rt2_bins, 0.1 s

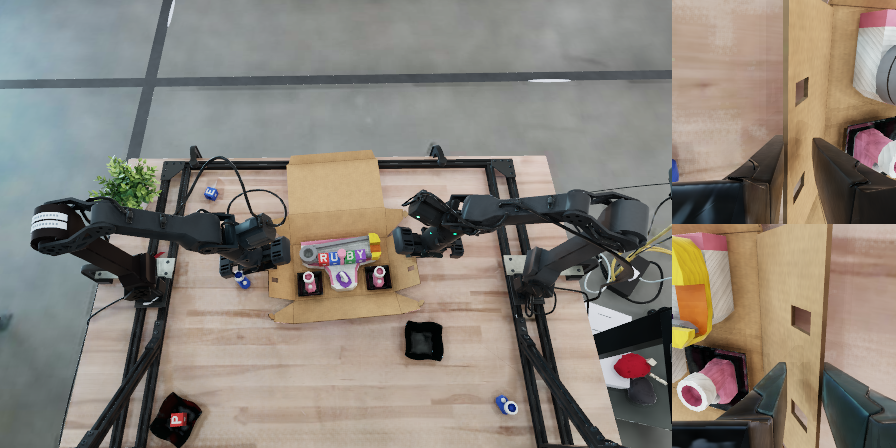R 78 -181 55, -3 39 -92, 7 -92 -39, 17. L 48 169 57, 3 -40 -92, 7 -91 40, 16. Camera -305 10 1041, 43 0 -90, -1 -100 0

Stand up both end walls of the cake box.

0 127 134 131 114 126 129 230 128 122 132 142 129 128 227
